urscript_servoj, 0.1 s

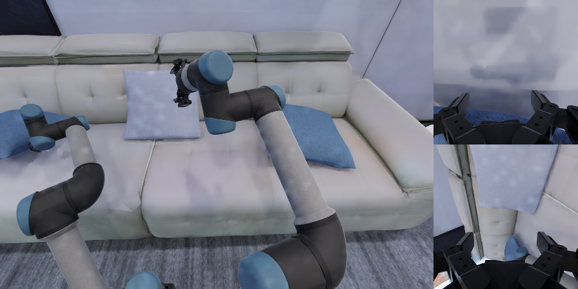R joints -160 -94 66 -119 -77 98, 475 122 492, 69 49 -53, -57 -7 -82, 85. L joints -148 -47 45 -114 -78 142, 648 871 82, 26 40 -88, -94 32 -13, 84. Camera -200 0 850, 73 -2 -69, -3 -100 0
servoj([-2.7924, -1.6349, 1.1492, -2.0762, -1.3451, 1.7028]) # right
rq_move(1) # right
servoj([-2.5857, -0.8227, 0.7908, -1.9971, -1.3626, 2.4725]) # left
rq_move(3) # left

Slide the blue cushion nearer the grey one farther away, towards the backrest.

servoj([-2.5746, -0.7989, 0.7527, -1.9852, -1.3663, 2.4807]) # left
